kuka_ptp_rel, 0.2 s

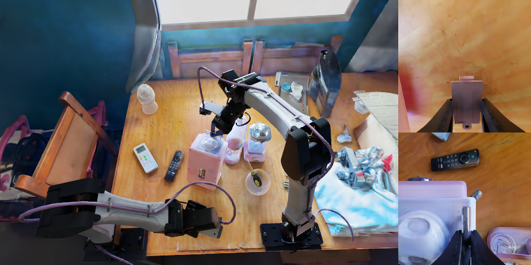R joints 26 111 102 -73 -30 -35, 320 -54 191, -12 49 -86, 87 -37 -33, 7. L joints -87 90 40 -22 -18 30, 71 4 42, 33 -29 -90, -84 34 -42, 25. Camera -120 -10 861, 55 1 -83, -3 -100 -3

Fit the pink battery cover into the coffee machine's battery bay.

R: GRIP(0.0)
L: PTP_REL {A1 -1.52, A2 -3.94, A3 -7.65, A4 10.96, A5 -8.82, A6 -12.69}
L: GRIP(22.2)
